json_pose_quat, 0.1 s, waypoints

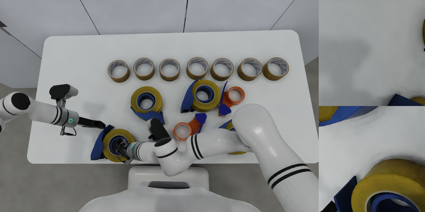R 184 205 61, 5 58 -82, -76 -51 -41, 0. L 273 277 61, -4 -43 -90, -7 -90 43, 0. Camera 159 17 849, 24 4 -97, 1 -100 -4
{"right": {"position": [0.184, 0.205, 0.061], "rotation": [0.285, -0.863, 0.404, 0.103], "gripper": 0.000}, "left": {"position": [0.273, 0.277, 0.061], "rotation": [0.220, 0.975, -0.036, -0.013], "gripper": 0.000}}

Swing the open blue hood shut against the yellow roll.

{"right": {"position": [0.186, 0.203, 0.059], "rotation": [0.283, -0.863, 0.406, 0.101]}, "left": {"position": [0.270, 0.255, 0.061], "rotation": [0.219, 0.974, -0.056, 0.003]}}
